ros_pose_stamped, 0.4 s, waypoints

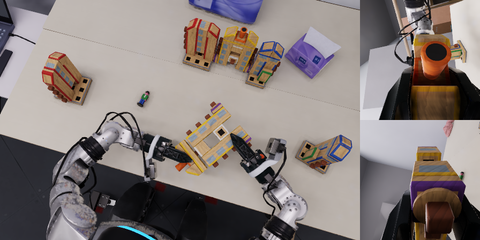R 342 -77 161, 43 90 8, 23 -3 -97, 31. L 246 3 136, 6 -100 4, 23 -2 -97, 31. Camera 137 -22 857, 26 12 -96, 43 -90 0
right_pose: {position: {x: 0.3419, y: -0.0770, z: 0.1614}, orientation: {x: -0.676, y: 0.076, z: -0.241, w: 0.693}}
right_gripper: {position: 0.0314}
left_pose: {position: {x: 0.2458, y: 0.0026, z: 0.1361}, orientation: {x: 0.059, y: 0.691, z: -0.713, w: 0.104}}
left_gripper: {position: 0.0313}

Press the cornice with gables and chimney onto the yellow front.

right_pose: {position: {x: 0.3356, y: -0.0712, z: 0.1568}, orientation: {x: -0.679, y: 0.070, z: -0.225, w: 0.696}}
right_gripper: {position: 0.0000}
left_pose: {position: {x: 0.2549, y: 0.0012, z: 0.1408}, orientation: {x: 0.053, y: 0.689, z: -0.714, w: 0.113}}
left_gripper: {position: 0.0000}
